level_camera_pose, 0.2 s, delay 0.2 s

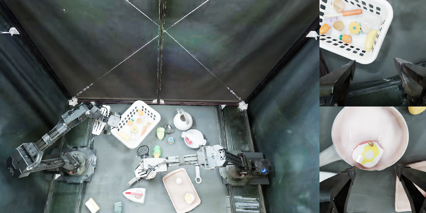R -21 1189 170, 6 100 -3, 94 -5 34, 61. L -230 1000 380, 34 94 0, -26 9 -96, 62. Camera 1247, 2 89 45, 100 -3 0
R495797293506600497594495534061 L443750345534594500474509404062

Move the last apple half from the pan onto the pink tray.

R491795295504600497595497530062
